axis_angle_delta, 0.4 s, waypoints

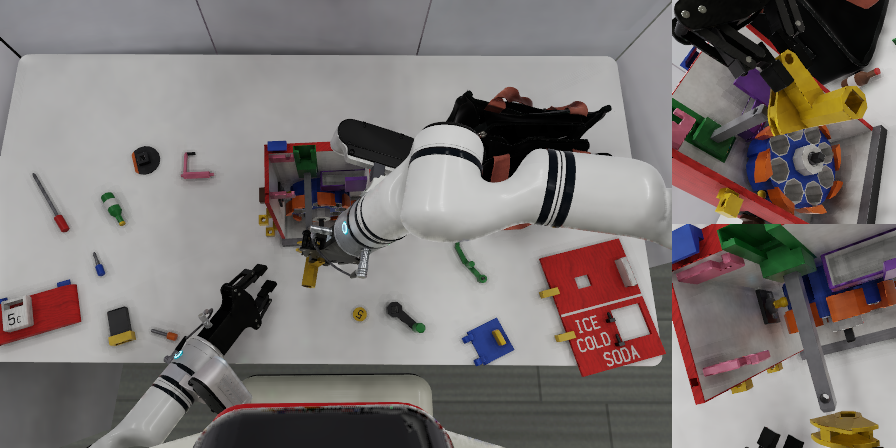R 280 11 184, -2 34 -94, -17 -93 -33, 14. L 260 106 93, 78 -49 -40, -58 -32 -75, 30. Camera 147 -11 866, 25 0 -97, -1 -100 0

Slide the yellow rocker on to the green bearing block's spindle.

right position: 0.0 0.4 1.4; rotation: -0.43 -0.36 0.83 8.0; gripper: 0.0
left position: 0.0 0.0 -0.1; rotation: -0.89 0.35 0.29 0.6; gripper: 3.1
